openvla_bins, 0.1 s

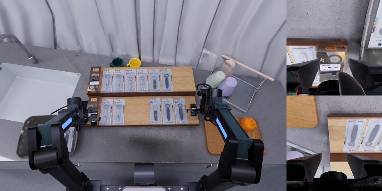R 293 76 934, 1 6 100, -100 1 1, 58. L -300 143 980, 0 24 97, -100 3 -1, 57. Camera 1035, -1 -47 -88

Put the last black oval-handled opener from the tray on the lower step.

128 128 128 128 128 128 172 118 132 126 128 128 128 170
